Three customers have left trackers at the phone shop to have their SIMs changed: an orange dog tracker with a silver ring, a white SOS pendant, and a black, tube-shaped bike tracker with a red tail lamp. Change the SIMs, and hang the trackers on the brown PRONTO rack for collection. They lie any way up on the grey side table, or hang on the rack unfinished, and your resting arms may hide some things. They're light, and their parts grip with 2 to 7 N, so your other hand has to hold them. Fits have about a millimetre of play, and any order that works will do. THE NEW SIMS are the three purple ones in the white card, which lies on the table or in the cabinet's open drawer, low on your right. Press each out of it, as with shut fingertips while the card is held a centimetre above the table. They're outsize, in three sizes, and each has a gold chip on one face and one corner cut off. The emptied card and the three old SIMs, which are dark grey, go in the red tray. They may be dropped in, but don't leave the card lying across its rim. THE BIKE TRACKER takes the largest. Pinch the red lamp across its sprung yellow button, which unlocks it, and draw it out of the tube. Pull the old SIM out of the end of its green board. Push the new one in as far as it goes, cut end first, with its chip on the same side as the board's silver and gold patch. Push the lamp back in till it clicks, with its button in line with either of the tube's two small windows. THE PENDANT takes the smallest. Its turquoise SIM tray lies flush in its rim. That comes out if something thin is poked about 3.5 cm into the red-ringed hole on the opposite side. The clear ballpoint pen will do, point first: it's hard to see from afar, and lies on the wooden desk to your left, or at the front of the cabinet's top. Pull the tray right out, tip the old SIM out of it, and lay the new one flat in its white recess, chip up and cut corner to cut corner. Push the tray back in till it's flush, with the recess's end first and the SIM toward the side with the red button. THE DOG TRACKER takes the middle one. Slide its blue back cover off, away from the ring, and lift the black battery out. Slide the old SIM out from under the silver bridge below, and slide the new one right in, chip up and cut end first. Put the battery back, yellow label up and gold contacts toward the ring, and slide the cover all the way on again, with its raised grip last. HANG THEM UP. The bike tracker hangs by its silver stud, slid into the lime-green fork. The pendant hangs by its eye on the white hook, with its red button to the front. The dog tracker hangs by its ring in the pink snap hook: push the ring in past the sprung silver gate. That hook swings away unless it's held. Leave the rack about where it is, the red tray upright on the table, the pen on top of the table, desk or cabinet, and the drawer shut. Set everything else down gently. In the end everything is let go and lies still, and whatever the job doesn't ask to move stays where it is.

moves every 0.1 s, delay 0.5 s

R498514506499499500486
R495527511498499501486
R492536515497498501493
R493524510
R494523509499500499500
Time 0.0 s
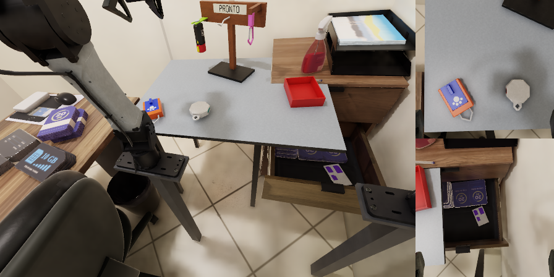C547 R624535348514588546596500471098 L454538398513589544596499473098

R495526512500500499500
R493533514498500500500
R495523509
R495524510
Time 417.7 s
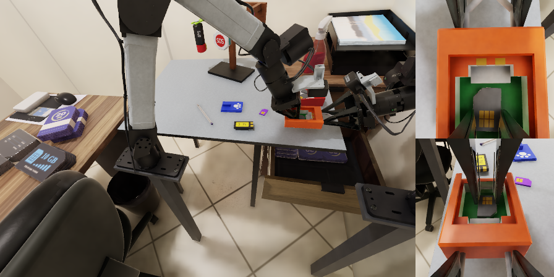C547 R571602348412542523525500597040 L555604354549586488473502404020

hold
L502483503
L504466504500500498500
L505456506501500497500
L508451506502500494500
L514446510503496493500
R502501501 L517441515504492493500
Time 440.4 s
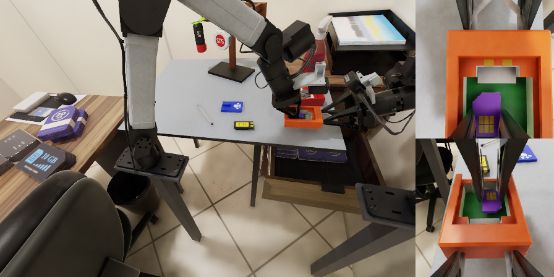C547 R570602348412542522525501597040 L555603354547587489474501403020

hold
L503501497
L505501495
L505500497
L507499497
L509499497
L509499497
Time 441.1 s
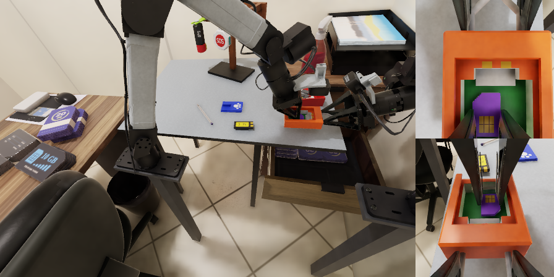C547 R570602348412542522525501597040 L555604354547588488474501403020

R500498500 L510498496
R499497500 L511497496
R499497501 L511497496
R499497501 L509497498
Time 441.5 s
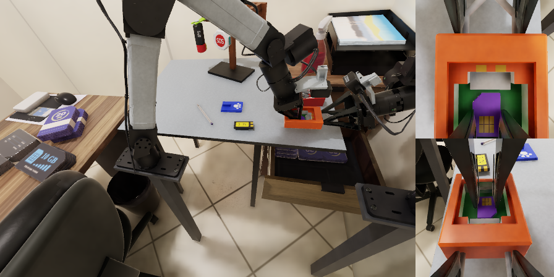C547 R571602348412543522525501597040 L556605353547588488475500403020

R499497500 L507497499
R499498500 L506498499
R500498501 L505498499
L505498499
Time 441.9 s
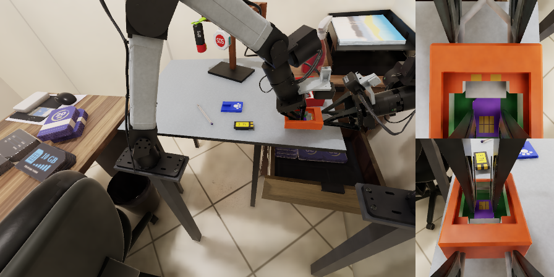C547 R571603348413544522525501597040 L558605352546588488475500403020

L503499500
hold
hold
hold
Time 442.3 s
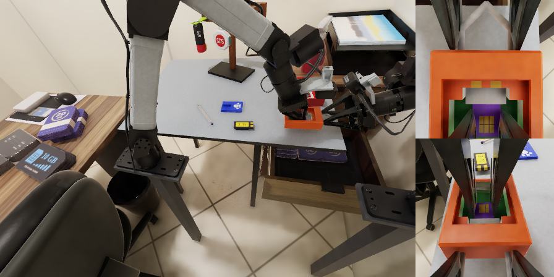C547 R571602348412543522525501597040 L559604351547588488475501403020

hold
L501500500500500500514
L501500500499500500510
hold
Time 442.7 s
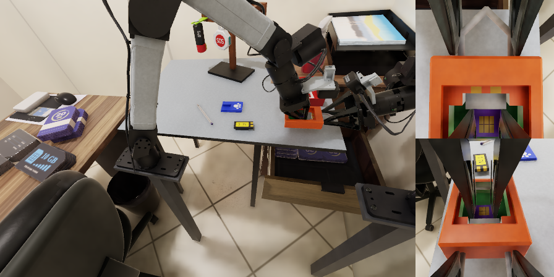C547 R571602348412543523525500597040 L559604351547588489475501403020

hold
hold
hold
L493482505498500498500
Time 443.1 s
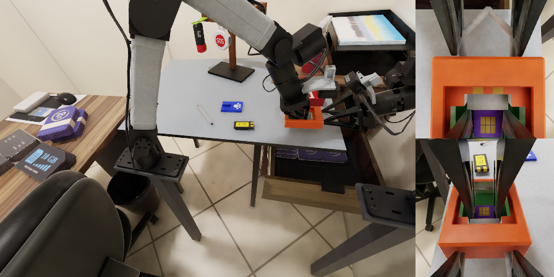C547 R571602348412542523525500597040 L560604352547588490475502403028

L486465511498500497500
L482455510499500496500
R501503500 L482449509500500495500
R503507499499500495490 L477453507501501494500
R503509497498500494490 L469458508501501495500
R503509497498500494490 L467466509501501496500
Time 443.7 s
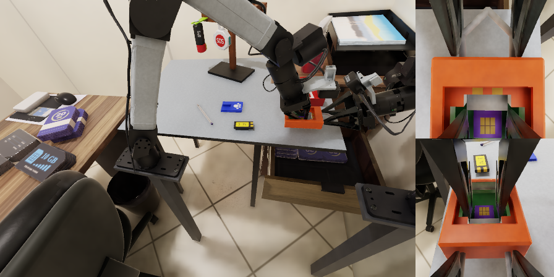C547 R571602348412541523525501597040 L559604352546588488475500403030

R502508497498500495490 L461477511502501496500
R501506497498500496490 L457484513502501496500
R501504498 L454487513502501496500
R500502498 L454488513502501495517
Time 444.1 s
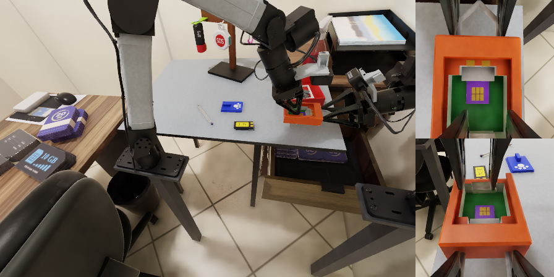C547 R570600349410537523525500597040 L552594352545588485475496403030

L453491512502502494517
L454494511502502495508
R499499498 L455498510502503495500
R499499498 L455501509503503495500
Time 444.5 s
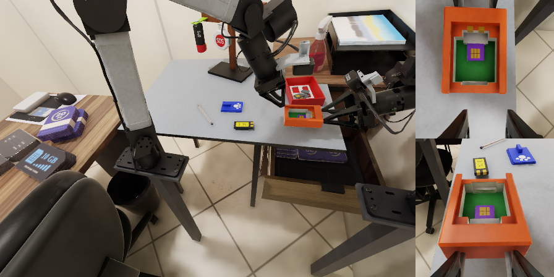C547 R571602349412542523525501597040 L539588355546587484476495403030

R499500498 L456503508503503495500
L463513507503503494500
L469522507504504493500
L476524506504504493500
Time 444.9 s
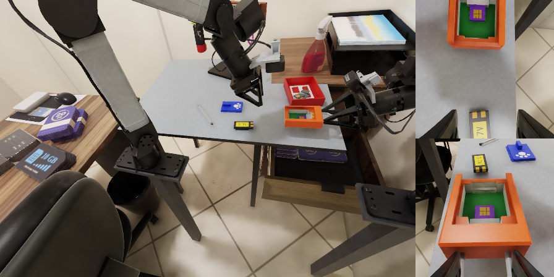C547 R571602349412543523526501597040 L527588358549586484476495403046

L485523502503503496500
L495521499503503498500
L497523496
L496522495
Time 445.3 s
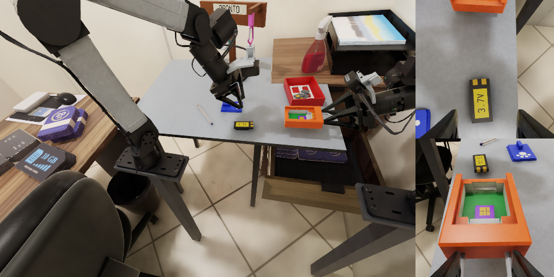C547 R571602348412543523526501597040 L515592361552584483476495403046

L495518495501501502500
L496515496
L496512496
L498504501
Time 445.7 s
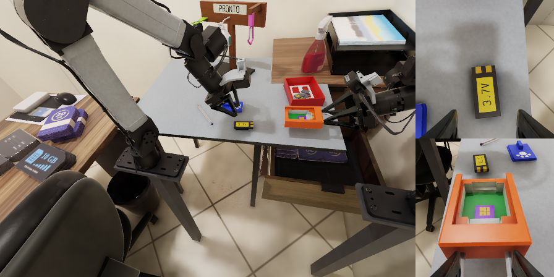C547 R571602348412543523526501597040 L512600363555582484474498403046

L502496505504500499500
L502494506504500499500
L502493507504499499500
L502493507504499499500
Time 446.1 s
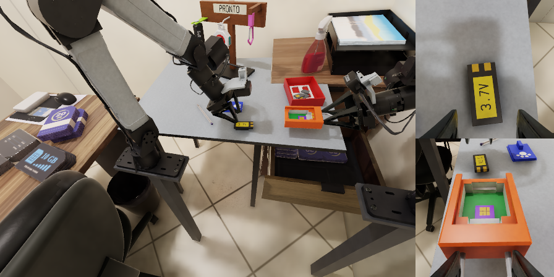C547 R571602348412543523526501597040 L513605362554582483473498404046

L501495505504499499500
L500495505504499499500
L500495505504499499500
L500495505504500499500
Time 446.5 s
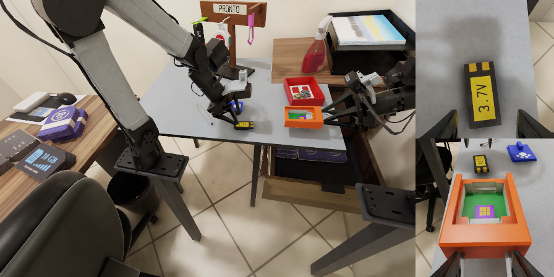C547 R571602348412542523526501597040 L513606362554582482473497404046

L501495504503500499500
L501495503
L501496502
L501497502
hold
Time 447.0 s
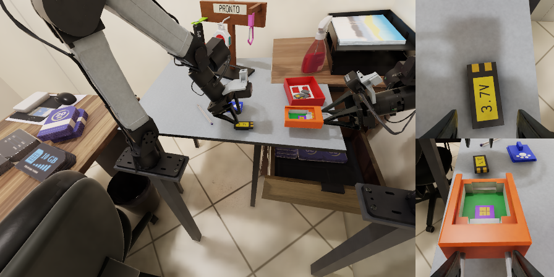C547 R571602348412542523526501597040 L513606362554583483473498404046

hold
hold
hold
hold
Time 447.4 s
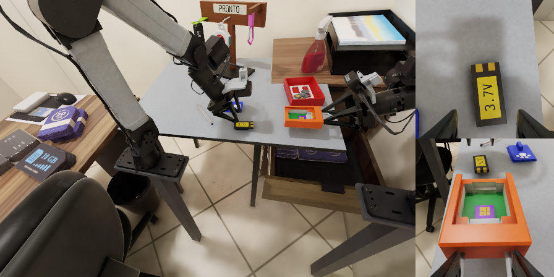C547 R571602348412542523526501597040 L513605363554583485473500404046

L502501498501494498500
L504501496502488496500
L499504492499488498500
L491513489494491504500
L490517491493494506500
L491518491494497506500
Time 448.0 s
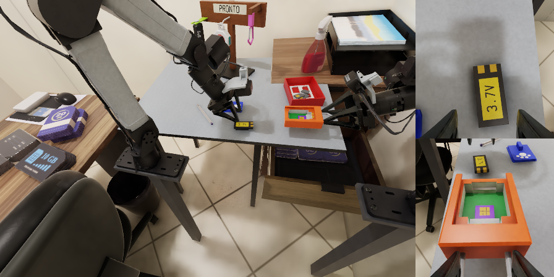C547 R571602348412542523526501597040 L514605364555582486473502404046

L491521490494498507500
L491520490494498506500
L492517491495498505500
L492515491495499504500
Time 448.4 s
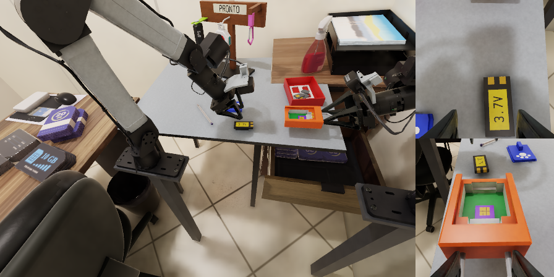C547 R571602348412542523526501597040 L516603364560579494481507402046

L492514491496499504500
L492515491496499504500
L492514491496499504500
L494512493496499504500
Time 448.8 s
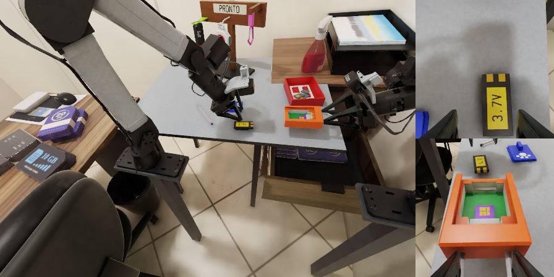C547 R571602348412542523526501597040 L515604364559581493482505402046

L497506496498499502500
L498503498
L499501499
hold
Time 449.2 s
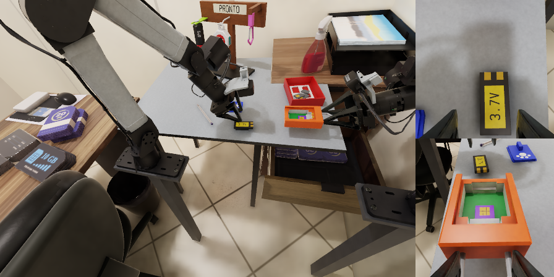C547 R571602348412542523526501597040 L515606363558581492483503402046

hold
hold
L502504500
L504508500
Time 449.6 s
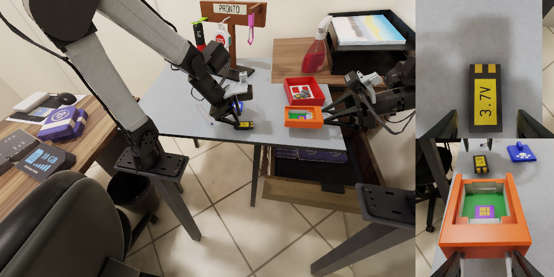C547 R571602348412542523526501597040 L513608361556582491483500401046

L502512499
L500510498
L500508499
L501508499
L501510499
L501510498
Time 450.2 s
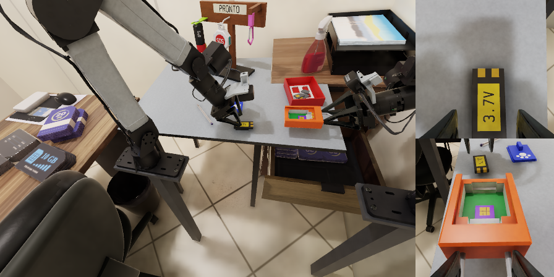C547 R571602348412542523526501597040 L515609362557582491483501401046

L501508499
L500505499
L499503499
L499502499
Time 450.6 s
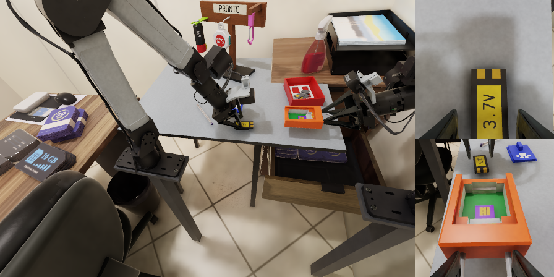C547 R571602348412542523526501597040 L515612362557582491483501401046

hold
hold
hold
hold
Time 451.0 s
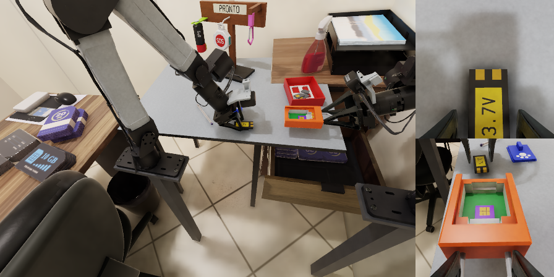C547 R571602348412542523526501597040 L516613361556582491483501401046

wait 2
L500500500500500500495
L500500500500500500495
L500500500500500500490
L500500500500500500490
L500500500500500500490
L500500500500500500490
L500500500500500500490
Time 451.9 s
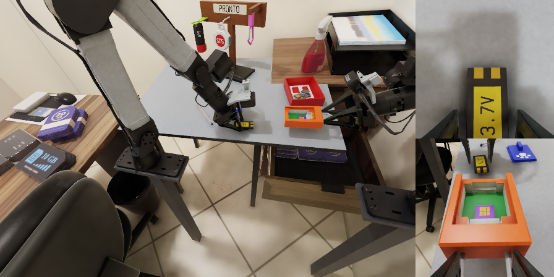C547 R571602348412542523526501597040 L515614361556582491483500401042

L500500500500500500490
L500500500500500500495
L500500500500500500495
L500500500500500500495
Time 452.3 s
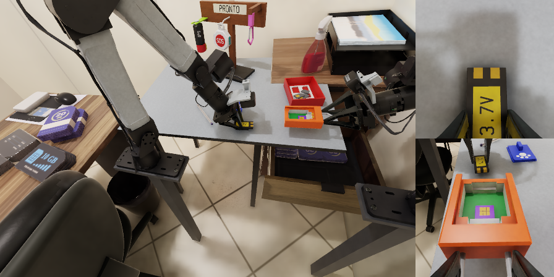C547 R571602348412542523526501597040 L515614361556582491483500401030

L500500500500500500505
hold
hold
L505476504501500498500
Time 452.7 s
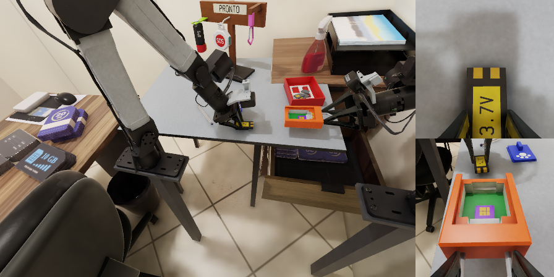C547 R571602348412542523526501597040 L515614361556582491483500401030

L510452507503500496500
L514435509505500494500
L519428512507500491500
L526435504504502494500
L534441497502503496500
L542450496502503495500
L543461496501502496500
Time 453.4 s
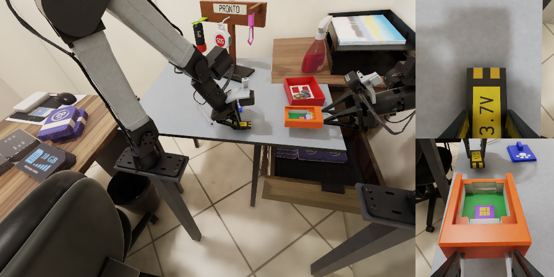C547 R571602348412542523526501597040 L515606360554583489483498401030

L540472495500501498500
L529480497
L530480498
L535480497500499498500
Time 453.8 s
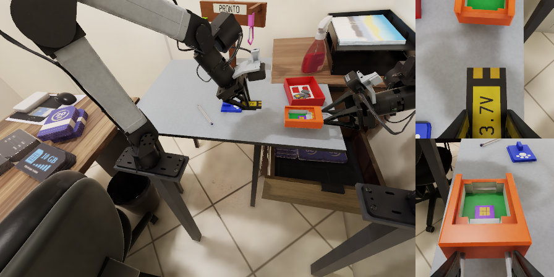C547 R571602348412542523526501597040 L522590360557582489480501402030

L542478495500500497500
L531482497
L530492498501500497500
L534500499502501496500
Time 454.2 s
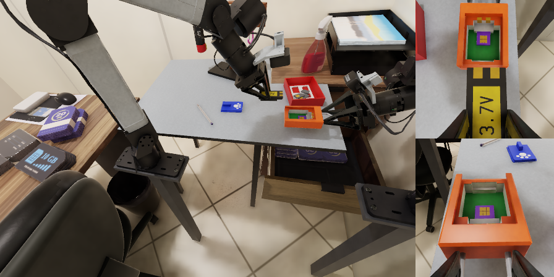C547 R571602348412542523526501597040 L534584357557581487476501403030

L541505498502502495500
L528501499501501496500
L515504501
L508506503501499498500
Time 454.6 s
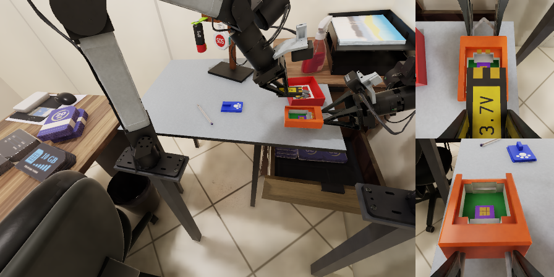C547 R571602348412542523526501597040 L545581355558580486475501403030

L503513502
L497521500
L496519499499500503500
L498514500
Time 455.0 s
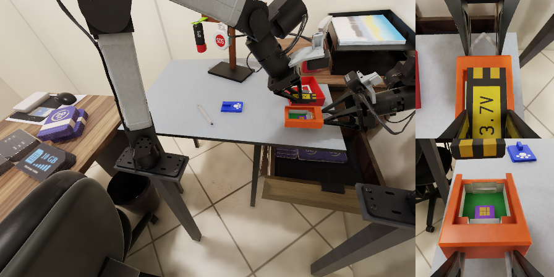C547 R571602348412542523526501597040 L554586353560579485473503404030

L500510500
L499509500
L499509500500500501500
L499508500
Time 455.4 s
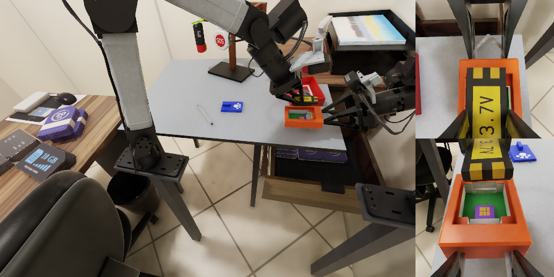C547 R571602348412542523526501597040 L555590353560578486473503404030

L500507500
L499506500
L499504500
L499503500
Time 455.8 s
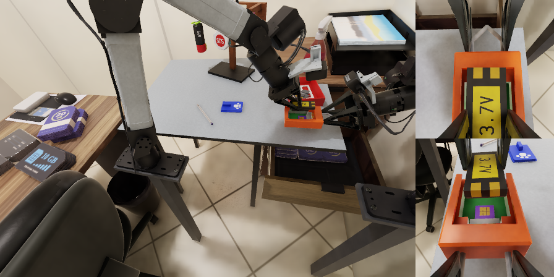C547 R571602348412542523526501597040 L554593353559579485473502404030

hold
hold
hold
L501504501499499501500
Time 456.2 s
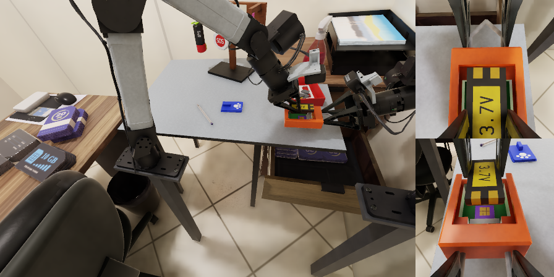C547 R571602348412542523526501597040 L554595353559579485473502404030

L501507501
L501506501
L500505501498499501500
L500506501
L500506502
L500503501
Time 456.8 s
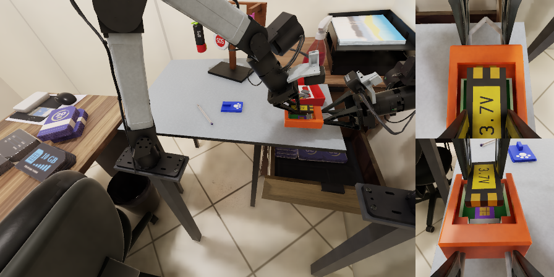C547 R571602348412542523526501597040 L554596353559580485473502404030

hold
hold
hold
L500502501
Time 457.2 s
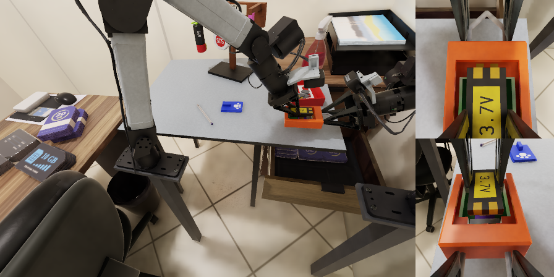C547 R571602348412542523526501597040 L554598353558580485474500403030

L500506500
L500506500
L499507498
L500506497499501500500
L500507497
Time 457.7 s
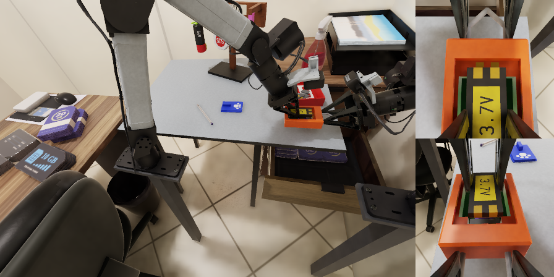C547 R571602348412542523526501597040 L554599353558580485474500403030

L499506497
L499505498
R499498500 L498504498
R499498500 L498504498
